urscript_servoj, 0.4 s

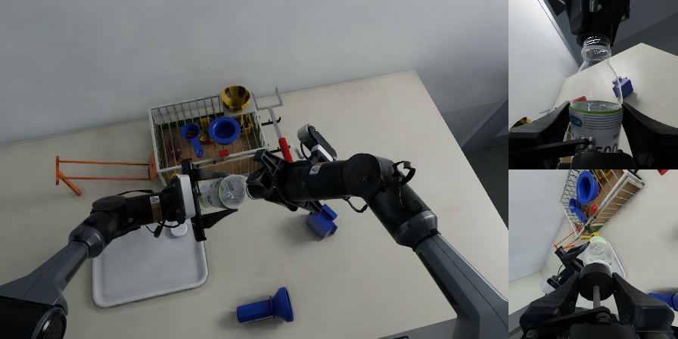R joints 13 86 -69 41 51 31, 343 -114 265, 40 58 -71, -43 -56 -71, 46. L joints -20 122 -75 81 -61 -22, 379 -50 189, 11 -97 -22, -89 0 -46, 69. Camera 68 -40 864, 46 -10 -88, -21 -98 0
servoj([0.2187, 1.4953, -1.1983, 0.7102, 0.8901, 0.5383]) # right
rq_move(138) # right
servoj([-0.3519, 2.1355, -1.3075, 1.4109, -1.0696, -0.3873]) # left
rq_move(79) # left

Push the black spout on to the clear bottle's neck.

servoj([0.2193, 1.5079, -1.1927, 0.7122, 0.8931, 0.5372]) # right
rq_move(178) # right
servoj([-0.3558, 2.1340, -1.3093, 1.4118, -1.0691, -0.3882]) # left
rq_move(116) # left
